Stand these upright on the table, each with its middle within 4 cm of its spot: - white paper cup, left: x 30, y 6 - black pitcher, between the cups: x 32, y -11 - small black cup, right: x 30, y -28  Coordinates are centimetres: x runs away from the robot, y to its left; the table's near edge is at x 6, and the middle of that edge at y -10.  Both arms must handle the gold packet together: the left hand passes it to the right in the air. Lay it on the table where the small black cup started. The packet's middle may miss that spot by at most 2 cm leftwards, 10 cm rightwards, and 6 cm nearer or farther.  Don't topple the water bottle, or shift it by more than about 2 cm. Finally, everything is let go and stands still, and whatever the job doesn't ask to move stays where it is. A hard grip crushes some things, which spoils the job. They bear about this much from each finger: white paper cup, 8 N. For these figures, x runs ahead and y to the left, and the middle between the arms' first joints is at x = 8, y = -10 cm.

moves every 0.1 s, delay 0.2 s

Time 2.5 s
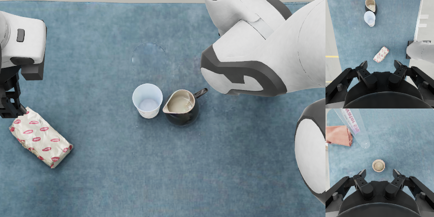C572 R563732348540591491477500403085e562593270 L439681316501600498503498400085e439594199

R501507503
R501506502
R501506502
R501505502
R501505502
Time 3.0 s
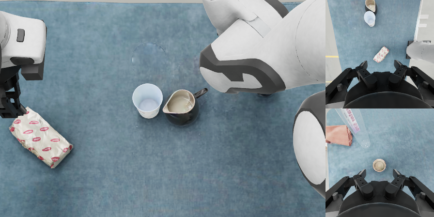C572 R563733348541590490476501403085e562594272 L439681316501600498503498400085e439594199

R501503501
hold
hold
R500498500
R500498499
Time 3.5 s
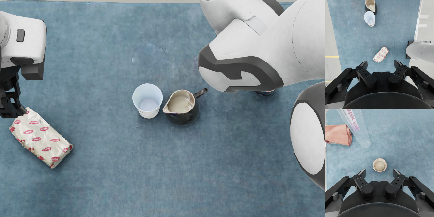C572 R563735349542590489476500403085e562595274 L439681316501600498503498400085e439594199

R500498499
R500498499
R500498499
R500498499
R500498499
R500498499
R505507497
R510515496
R514523495
R513529494
R509531494
R505527495
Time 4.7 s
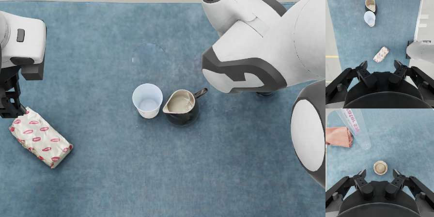C572 R567738348544589490476501403085e562596276 L439681316501600498503498400085e439594199

R503524496
R502520497
R502518498
R502517498
R502517497
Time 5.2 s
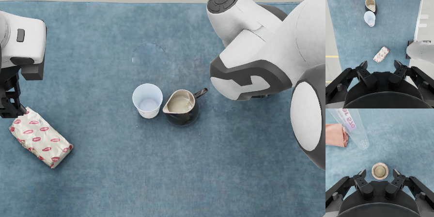C572 R569743347544589489476500403085e563598279 L439681316501600498503498400085e439594199

R502517497
R501515497
R500513498
R498510498
R498509499
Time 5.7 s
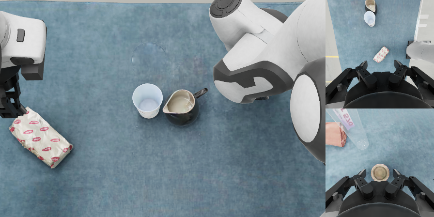C572 R571746347544589489476500403085e564599281 L439681316501600498503498400085e439594199

R498508499
R498508499
R498507498
R499506498
R500503498
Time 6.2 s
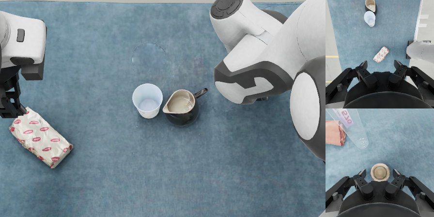C572 R570747347543590490476501403085e564600282 L439681316501600498503498400085e439594199

hold
hold
hold
hold
hold
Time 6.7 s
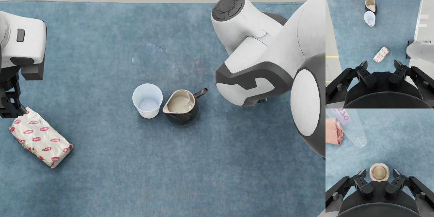C572 R570749347542590490476500403085e564600283 L439681316501600498503498400085e439594199

hold
hold
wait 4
R501497500500500500460
R501496500500500500460
R501495500500500500460
